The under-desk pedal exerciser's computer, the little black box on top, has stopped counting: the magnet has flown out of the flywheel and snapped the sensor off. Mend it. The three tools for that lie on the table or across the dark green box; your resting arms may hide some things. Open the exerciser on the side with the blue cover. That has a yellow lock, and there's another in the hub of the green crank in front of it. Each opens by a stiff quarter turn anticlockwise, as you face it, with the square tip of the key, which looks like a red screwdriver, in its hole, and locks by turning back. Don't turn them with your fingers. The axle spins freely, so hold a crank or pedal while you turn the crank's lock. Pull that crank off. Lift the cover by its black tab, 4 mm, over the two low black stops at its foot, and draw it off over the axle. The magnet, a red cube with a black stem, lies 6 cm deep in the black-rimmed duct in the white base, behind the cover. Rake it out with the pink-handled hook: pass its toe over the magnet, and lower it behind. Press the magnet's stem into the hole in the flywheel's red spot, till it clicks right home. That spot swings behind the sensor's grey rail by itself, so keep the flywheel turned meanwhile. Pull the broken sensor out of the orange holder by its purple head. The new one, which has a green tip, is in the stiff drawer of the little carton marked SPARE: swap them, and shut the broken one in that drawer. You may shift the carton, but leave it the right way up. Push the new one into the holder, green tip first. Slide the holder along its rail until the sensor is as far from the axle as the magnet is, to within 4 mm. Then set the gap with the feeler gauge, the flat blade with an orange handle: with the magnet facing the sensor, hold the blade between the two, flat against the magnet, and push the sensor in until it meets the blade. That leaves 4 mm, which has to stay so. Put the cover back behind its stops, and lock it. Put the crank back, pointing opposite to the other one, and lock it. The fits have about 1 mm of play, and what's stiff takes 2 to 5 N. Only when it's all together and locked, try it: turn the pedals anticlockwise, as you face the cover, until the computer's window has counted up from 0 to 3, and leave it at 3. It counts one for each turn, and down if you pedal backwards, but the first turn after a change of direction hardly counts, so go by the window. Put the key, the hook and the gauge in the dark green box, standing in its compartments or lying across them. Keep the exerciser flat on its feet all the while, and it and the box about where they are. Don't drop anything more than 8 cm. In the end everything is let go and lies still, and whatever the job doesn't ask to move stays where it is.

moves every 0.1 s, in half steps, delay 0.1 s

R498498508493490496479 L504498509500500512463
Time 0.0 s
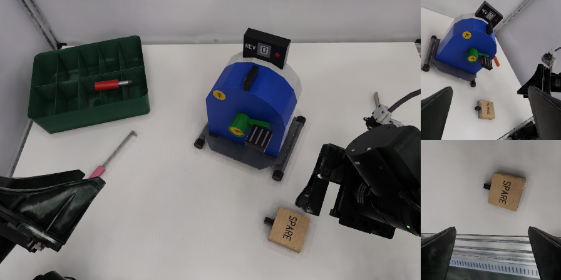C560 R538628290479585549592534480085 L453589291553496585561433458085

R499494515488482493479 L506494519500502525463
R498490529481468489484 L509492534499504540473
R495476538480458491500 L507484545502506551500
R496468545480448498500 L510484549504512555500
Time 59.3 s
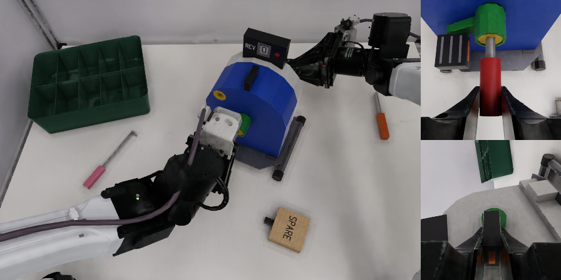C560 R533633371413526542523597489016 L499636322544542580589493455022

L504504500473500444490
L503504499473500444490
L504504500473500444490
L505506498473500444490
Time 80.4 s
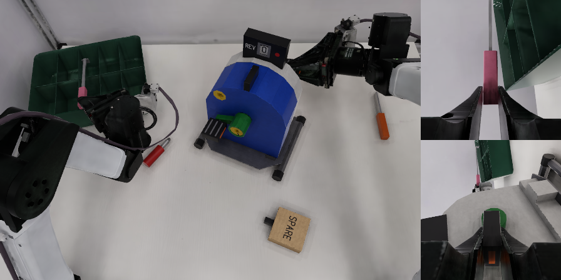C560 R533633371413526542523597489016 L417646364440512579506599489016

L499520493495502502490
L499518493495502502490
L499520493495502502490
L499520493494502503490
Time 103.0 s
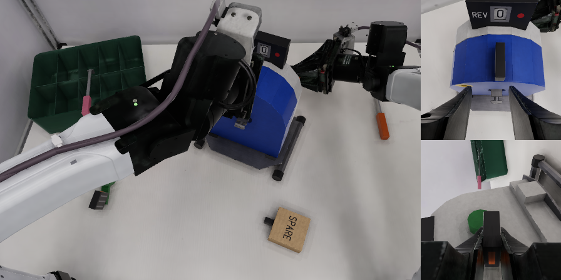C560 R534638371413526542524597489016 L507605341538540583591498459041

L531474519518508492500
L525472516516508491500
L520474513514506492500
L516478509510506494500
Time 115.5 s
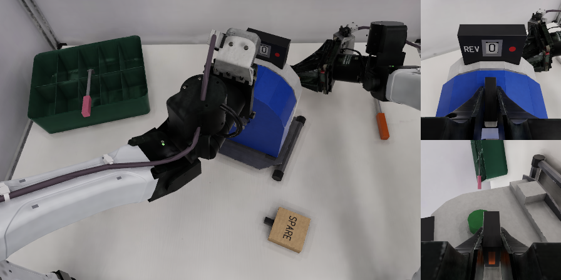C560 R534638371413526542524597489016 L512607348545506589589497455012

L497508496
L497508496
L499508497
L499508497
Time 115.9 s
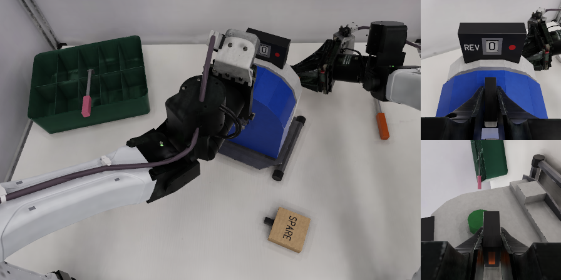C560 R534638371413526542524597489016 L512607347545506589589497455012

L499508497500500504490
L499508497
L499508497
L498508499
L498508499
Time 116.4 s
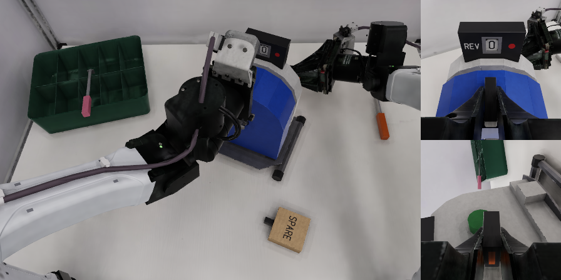C560 R534638371413526542524597489016 L511607346545506589589497455012

L498508499
L498508499
L498508499
L497506501
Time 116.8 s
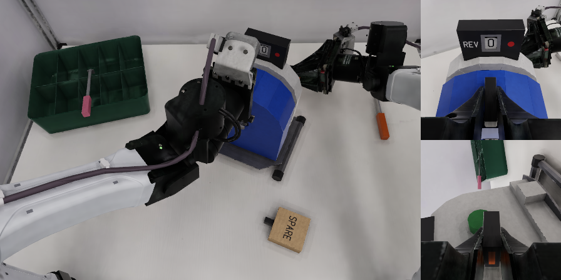C560 R534638371413526542524597489016 L511608346545507589589498455012

L497504501
hold
L497500501
L498500499
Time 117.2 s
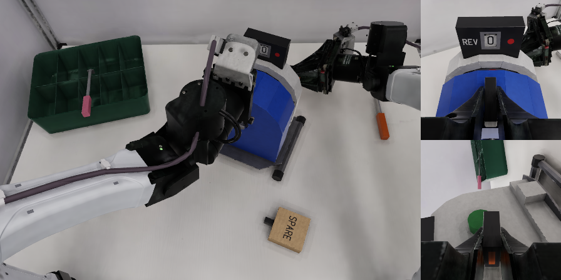C560 R534638371413526542524597489016 L511609346545507589589498455012

L496500495
L494500490
L492498486
L493498485
L492498486
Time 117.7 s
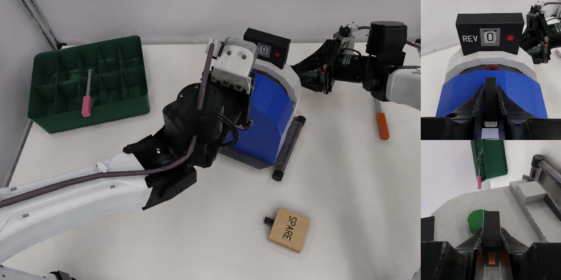C560 R534638371413526542524597489016 L511609344546507589589498454012

L492500486
L492500486
L492500486
L491500488
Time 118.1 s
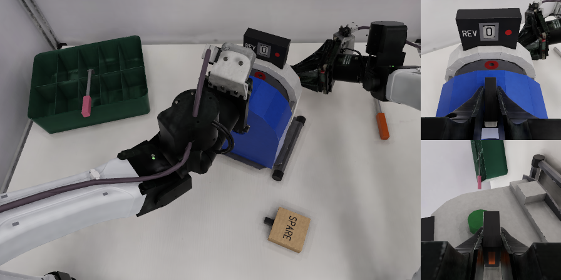C560 R534638371413526542524597489016 L510609341546507588589499454012

L491500488
L493498492
L495498497
hold
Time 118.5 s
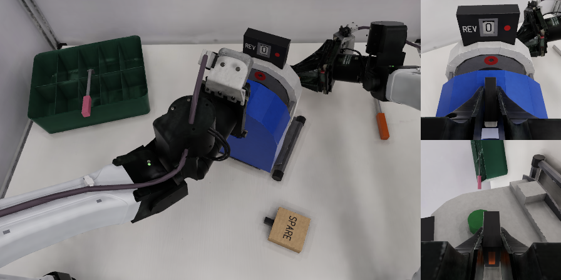C560 R534638371413526542524597489016 L509609340546507588589499454012

hold
hold
L490488485497498501490
L482476467495498502490
L471466445495498502490
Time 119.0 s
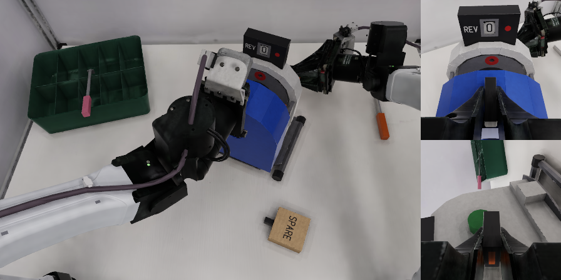C560 R534638371413526542524597489016 L508608338546508588589499454012

L462460431495498502490
L468480446492496502490
L465494447490496506490
L466506445489496508490
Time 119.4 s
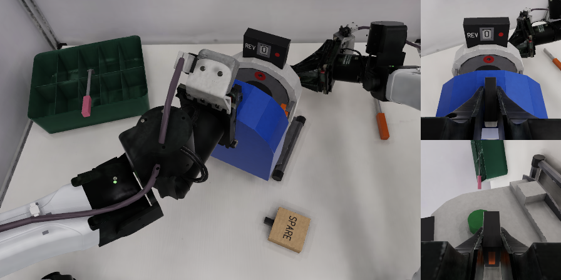C560 R534638371413526542524597489016 L504597328547504588588497453012

L469514449490496510490
L453502453492492507490
L439492462493488505490
L443502475492488507490
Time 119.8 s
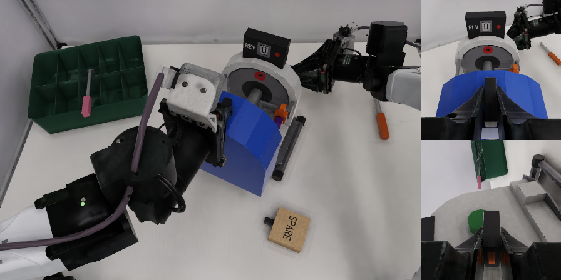C560 R534638371413526542524597489016 L498594319547506588588497453012

L435508506492482507490
L434518532492480510490
L428526552490478510490
L443526546492482510490
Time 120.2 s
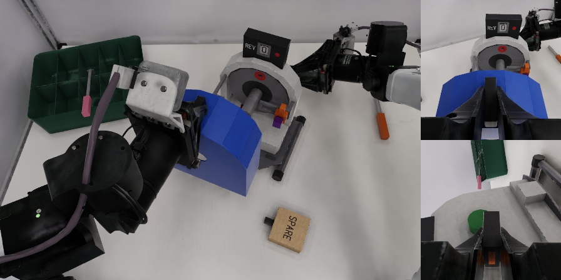C560 R534638371413526542524597489016 L487591321539506592592497461012

L442520539492484507490
L446516532493488505490
L432516540492486507490
L447516535493488505490
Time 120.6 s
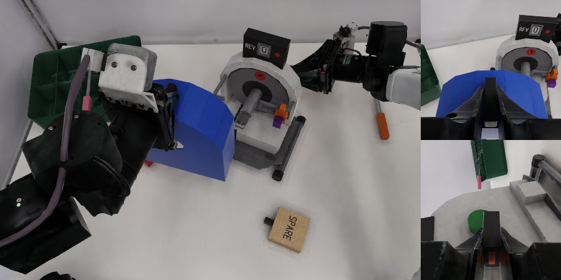C560 R534638371413526542524597489016 L476590327528507596596497472012

R496486503500500500514 L446516528493488505490
R494472503 L447516526493490505490
R491458504 L431516531492486507490
R493460505503502499490 L443516526493488505490
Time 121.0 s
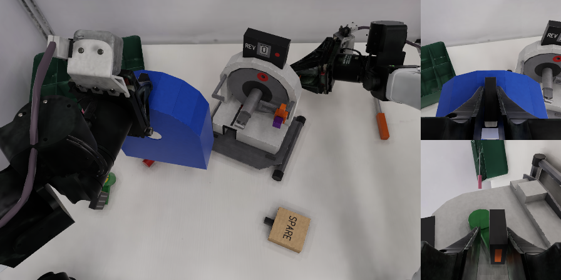C560 R534638371413527541523596487029 L465589331519507598598496481012

R496462507504502500489 L444516519493490505490
R497464505507502499491 L443516517492490507490
R496464507507502499500 L425516520492486507490
R496464507507502499500 L443518517492490507490
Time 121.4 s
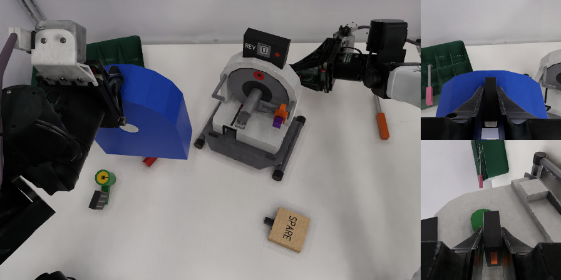C560 R534637371413527541523596486019 L453588334509507599599496491012

R496464507507502499500 L444518510492490507490
R496466507508502498500 L443518505492490507490
R496474507508502498500 L425518504492486507490
R499488506 L441518504492488507490
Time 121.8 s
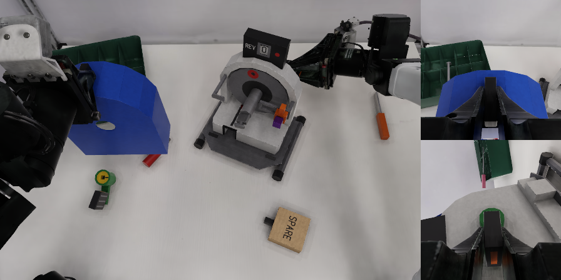C560 R533632371413526541523597489019 L442587334500507600600496500012

R503504504 L444520499490488506490
R503512504 L445524497490488506490
R503512504 L426526494488484505490
R503512504 L438524496491486504490
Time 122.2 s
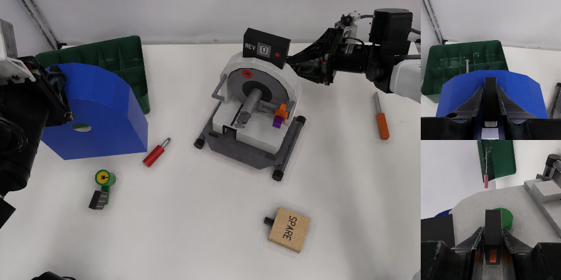C560 R533631371413525542523597490019 L430587332490507599599496511012

R503510504 L441524491491488504490
R502508501 L443528492488488505490
R502508501 L427530487488484505490
R500506500 L444528494488488505490
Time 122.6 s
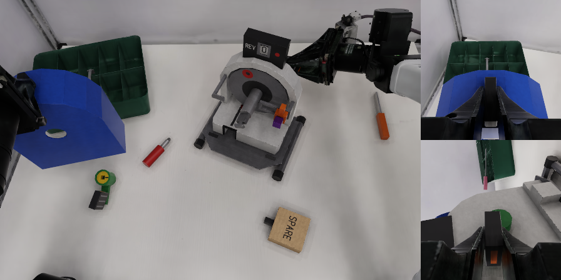C560 R533631372413526543524597489019 L419587329478507597597496522012

R500506500 L448528490489490503490
R501506498 L449530488489490503490
R501506498 L438530484490486501490
R501506498 L429530472490482501490
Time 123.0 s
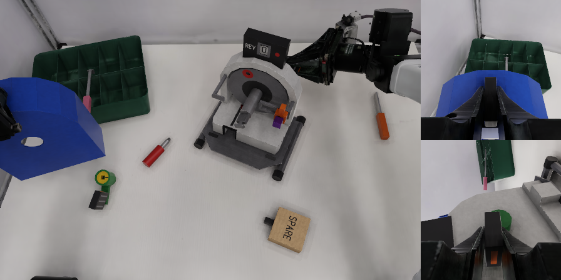C560 R533631372413526543524597489019 L408588325468508594595497532012

R501506498 L432528465490482501490
R501506498 L438530464490482501490
R501506498500500500488 L441534458488482500490
R500504500500500500488 L444536456489480499490
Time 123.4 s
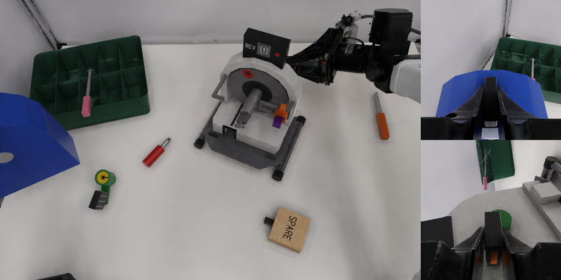C560 R533631372414526543524597489016 L396589316454506589589497546012

R498506499499500502491 L449534461489482499490
R499504497500498500491 L452546458489482499490
R500504500500500500491 L456554455490482497490
R501504498 L464556457490484497490
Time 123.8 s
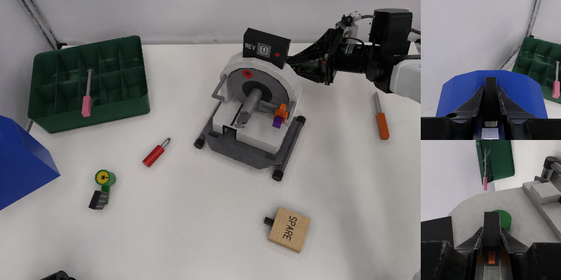C560 R533631372414526543524597489016 L387592307442506581581497559012

R498504499 L475570470490490497490
R498504499 L484584487490496497490
L491574500492502498490
L493570508495504497490
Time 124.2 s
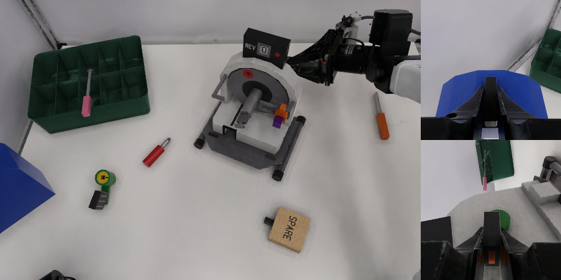C560 R533632372414526543524596489016 L384605301435510575576498565012

L496558511
L498564512503506504490
L498572512
L498554512
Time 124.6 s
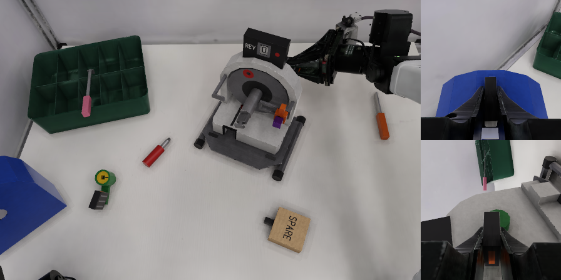C560 R533632372414526543524597489016 L384617301436512576576498565012

L496534511
L496510511
L496510511
L497510510
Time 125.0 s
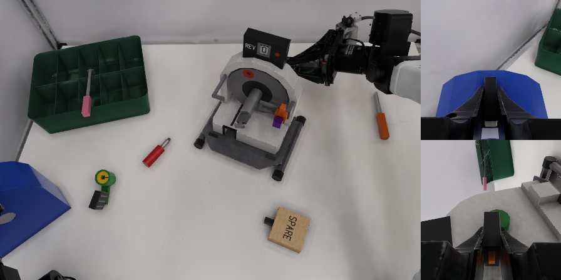C560 R533632372414526543524597489016 L384620301436508576576498564012

L497510510
L498510508
L498510508
L498510508496502498525
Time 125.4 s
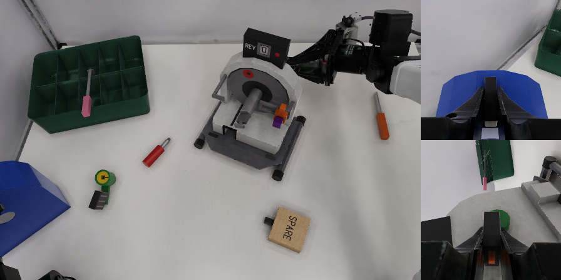C560 R533632372414526543524597489016 L384620301436508577577498564012

L499510506495502497525
L500508504496502498523
L502512501496500495500
L501510498
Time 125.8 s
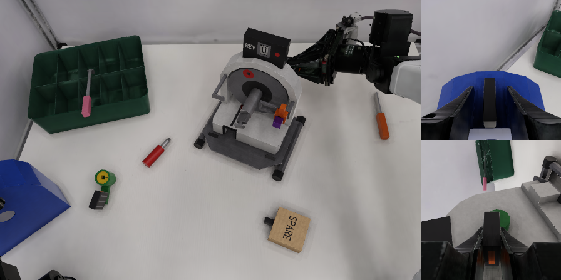C560 R533632372414526543524597489016 L383620302437508577577498563036

L499510497
L501510498
L502484496496500495500
L504456493494500494500
L514448483486500488500
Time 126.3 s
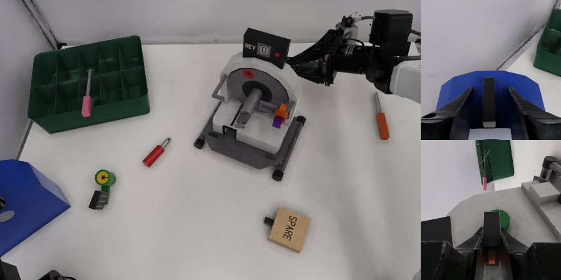C560 R533632372414526543524597489016 L383620302437510577577498563036

L522444473481500485500
L534458464475500479500
L539476458471500475500
L529484493477506480507
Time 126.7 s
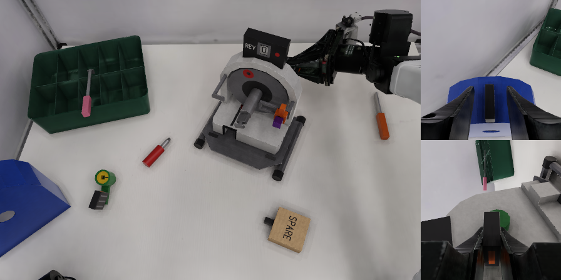C560 R533632372414526543524597489016 L387608300440519577579499562036

L514482524486508488507
L502478556497512494505
L498478545502508496500
L498456554512506502500
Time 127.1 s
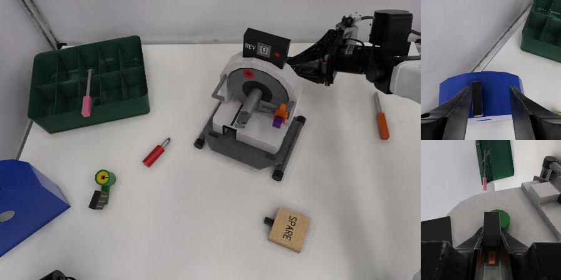C560 R533632372414526543524597489016 L389610305447532579583500555042

L502436563523508508500
L507424583529512509500
L502432567527508508500
L501436569527506505500
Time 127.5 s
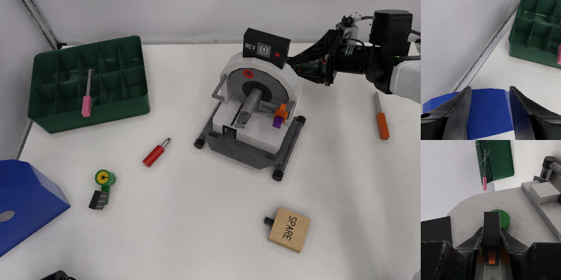C560 R533632372414526543524597489016 L391608316454529584588500548042

L505436571528506506500
L512436586528508506500
L509444571525506505500
L507448570524504502500
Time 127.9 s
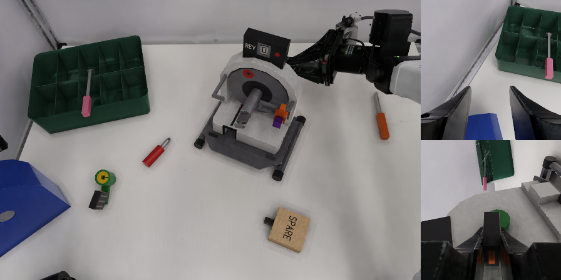C560 R533632372414526543524597489016 L393607327460525588591499542042

L506448572524504502500
L511448584526508503500
L513450568524506502500
L514460567521506500500
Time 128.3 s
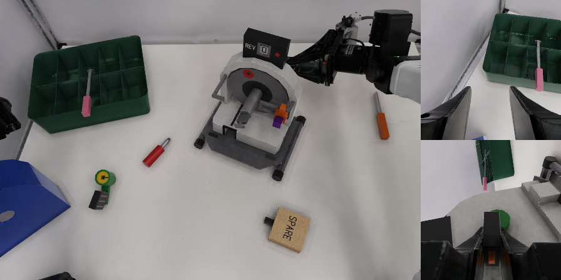C560 R533632372414526543524597489016 L395609339464524590593498537042

L518466567519506499500
L525472580519508499500
L519472565517506498500
L521478562517504498500
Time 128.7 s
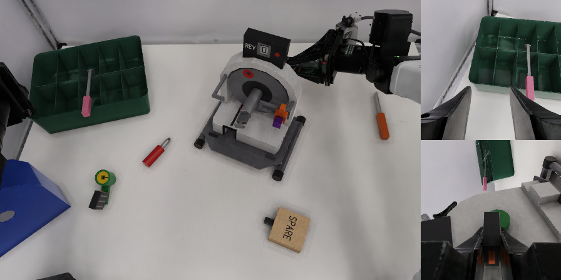C560 R533632372414526543524597489016 L399614349470526592595498532042

L524476561517504498500
L533482573517506498500
L527482558515504497500
L529486555515504497500
